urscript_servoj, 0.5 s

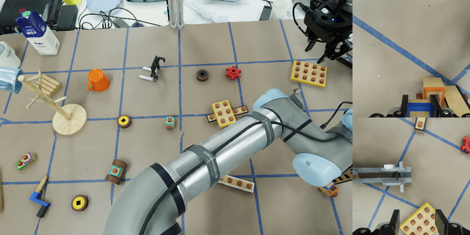R joints 74 -74 84 -101 -90 -133, 622 -413 247, 0 0 -100, 90 44 0, 49. L joints -147 -146 -50 -75 75 -92, 286 -430 62, -22 -14 -96, 58 -81 -2, 31. Camera 177 -20 802, 42 4 -91, -2 -100 -5
servoj([1.2866, -1.2901, 1.4650, -1.7702, -1.5718, -2.3186]) # right
rq_move(112) # right
servoj([-2.5610, -2.5406, -0.8682, -1.3006, 1.3093, -1.6115]) # left
rq_move(164) # left

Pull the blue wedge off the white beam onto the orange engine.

servoj([-2.5619, -2.6098, -0.7353, -1.3572, 1.3167, -1.6216]) # left
rq_move(255) # left
